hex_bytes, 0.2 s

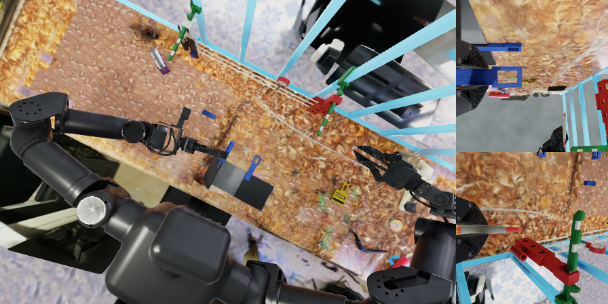R 450 753 -12, -42 75 51, 52 -26 81, 11. L -18 868 -27, 92 27 -29, 24 -96 -13, 22. Camera 996, 0 100 -2, 100 0 0

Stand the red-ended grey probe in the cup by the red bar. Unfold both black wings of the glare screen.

861868826805856861FFF800800800800800800D98
